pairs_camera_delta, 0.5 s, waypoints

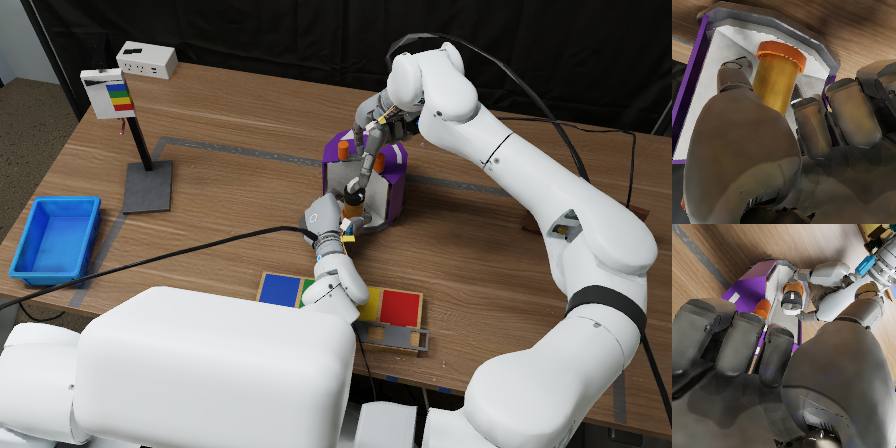R 62 -102 1126, -6 80 59, 0 59 -81, 93, tips -35 -103 244, -33 -216 245, -3 -139 141, 17 -141 135, 35 -148 125. L 39 -28 1317, 46 2 89, -75 -54 40, 46, tips -64 138 224, -63 196 226, -30 149 127, -9 151 124, 10 157 116. Camera 1093, 0 -58 -81

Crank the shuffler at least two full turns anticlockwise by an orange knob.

R: position x=+0 y=+0 z=+0 grip=+2 thumb thumb_x=+0 thumb_y=+0 thumb_z=+0 index index_x=+0 index_y=+0 index_z=+0 | L: position x=-23 y=+12 z=-25 rotation rx=+0.1 ry=+0.2 rz=-0.1 grip=+2 index index_x=+0 index_y=+0 index_z=+0 ring ring_x=+0 ring_y=+0 ring_z=+0
